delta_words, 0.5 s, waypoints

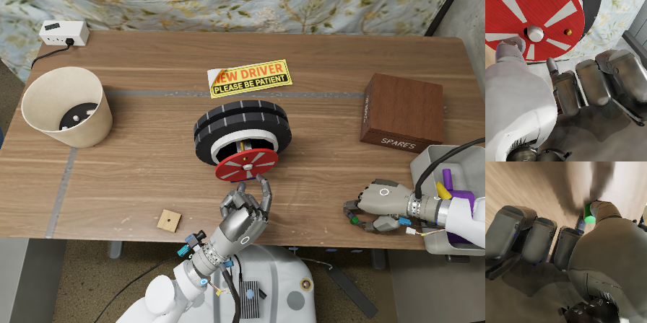R 292 809 194, -13 98 -11, 64 0 -77, 13, tips -32 -161 231, -31 -183 231, -9 -152 134, 12 -153 130, 32 -156 123. L 12 655 245, -4 11 99, 69 -71 11, 38, tips -56 145 228, -56 195 230, -23 155 128, -2 156 126, 18 165 120. Camera 823, 0 91 41, 100 0 0

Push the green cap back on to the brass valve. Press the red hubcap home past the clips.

R left 2 up 29 tipaway 1 tipleft 1 close 13m500500500 L left 2 down 1 away 18 tipnear 1 open 3t500500500i500499500
